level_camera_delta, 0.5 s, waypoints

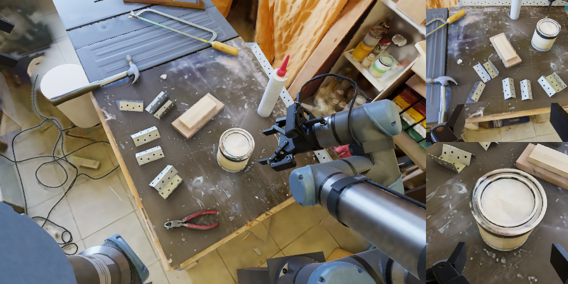R 180 644 306, -62 77 13, 21 0 98, 88. L -342 364 366, 59 77 24, 39 0 -92, 88. Camera 760, 6 89 44, 100 -6 0

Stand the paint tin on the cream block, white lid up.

R499498501500500500499 L617602548500524500500
